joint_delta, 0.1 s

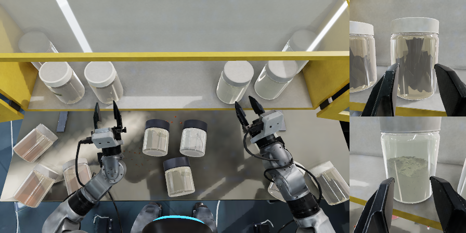R joints -31 -71 17 -13 77 4 -2, 396 -163 246, 90 42 6, 42 -91 -1, 37. L joints -25 57 -23 -29 -43 -1 54, 361 210 250, 92 20 34, 21 -98 -1, 37. Camera 90 7 805, 41 3 -91, 6 -100 0

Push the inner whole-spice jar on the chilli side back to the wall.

R494539535355468530225499 L473523519451352609550499
